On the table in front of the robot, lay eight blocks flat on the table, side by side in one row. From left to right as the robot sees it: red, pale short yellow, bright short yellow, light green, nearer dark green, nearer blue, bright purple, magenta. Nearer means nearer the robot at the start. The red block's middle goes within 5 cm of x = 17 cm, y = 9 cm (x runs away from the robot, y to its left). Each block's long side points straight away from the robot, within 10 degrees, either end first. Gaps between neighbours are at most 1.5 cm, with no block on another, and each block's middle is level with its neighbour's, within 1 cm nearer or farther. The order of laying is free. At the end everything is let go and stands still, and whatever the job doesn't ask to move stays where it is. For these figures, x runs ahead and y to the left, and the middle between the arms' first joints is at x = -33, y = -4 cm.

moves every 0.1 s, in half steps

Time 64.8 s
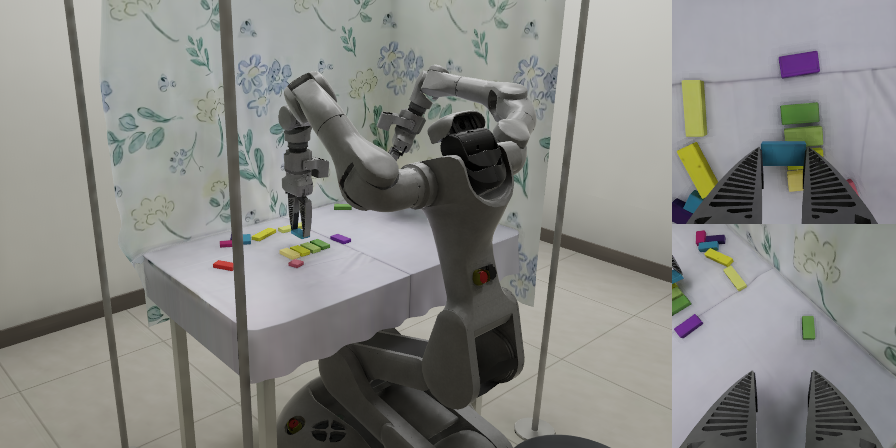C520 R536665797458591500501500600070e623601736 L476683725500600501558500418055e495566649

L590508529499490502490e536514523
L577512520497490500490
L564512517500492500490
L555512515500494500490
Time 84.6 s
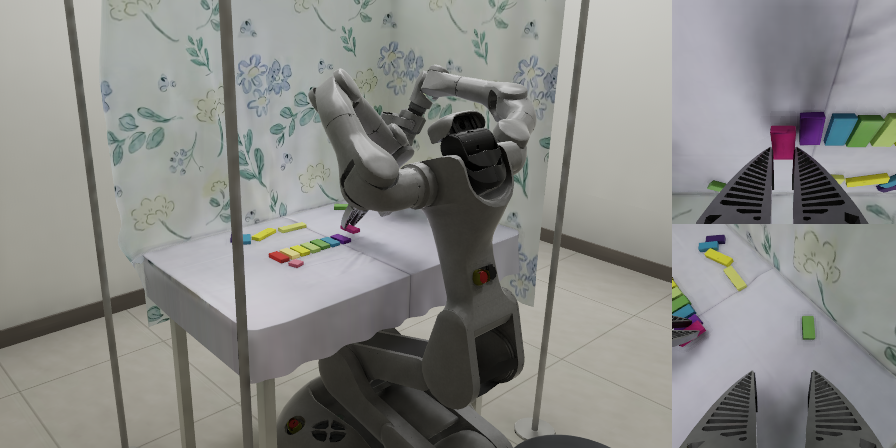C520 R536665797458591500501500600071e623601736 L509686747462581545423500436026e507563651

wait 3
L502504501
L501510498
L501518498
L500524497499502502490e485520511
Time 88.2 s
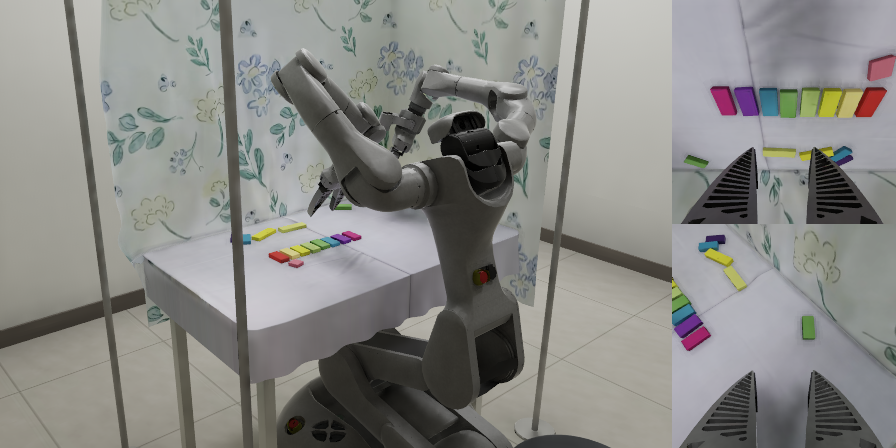C520 R536665797458591500501500600071e623601736 L488668729463581545423500436071e487549629

hold
hold
hold
hold
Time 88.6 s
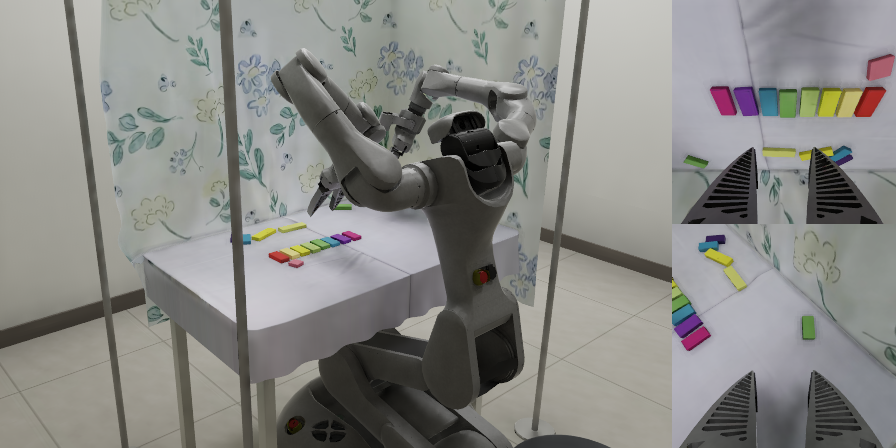C520 R536665797458591500501500600071e623601736 L488668729463581545423500437071e487549629

hold
hold
hold
hold
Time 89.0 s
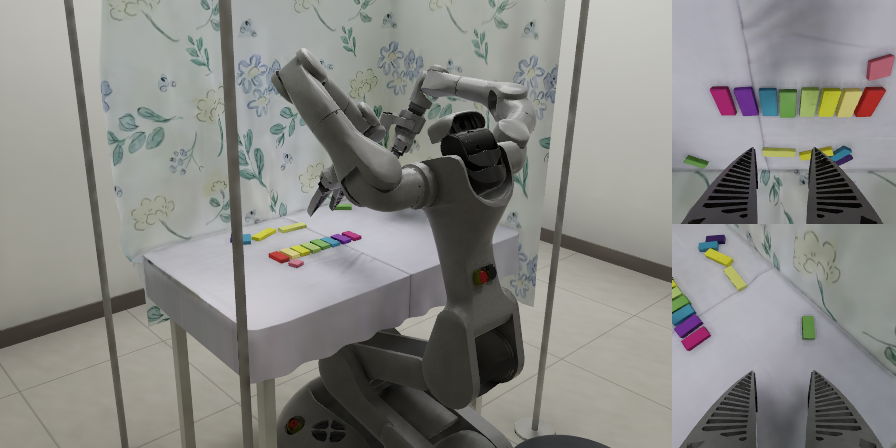C520 R536665797458591500501500600071e623601736 L488668729463581545423500437071e487549629

hold
hold
hold
hold
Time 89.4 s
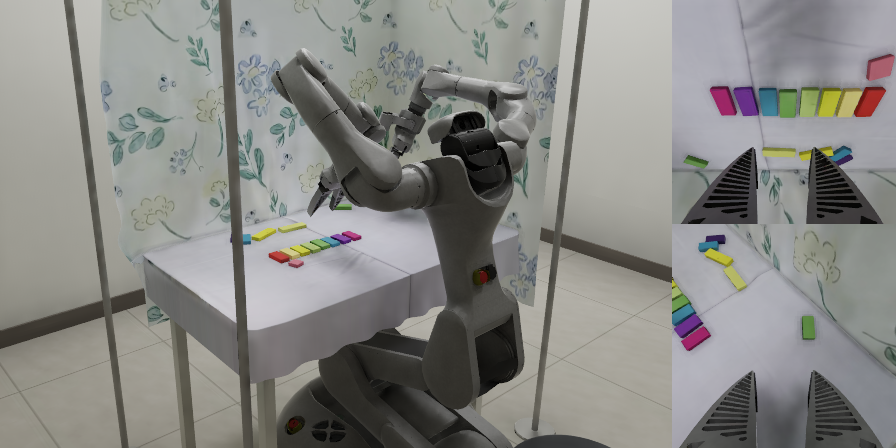C520 R536665797458591500501500600071e623601736 L488668729463581545423500437071e487549629

done
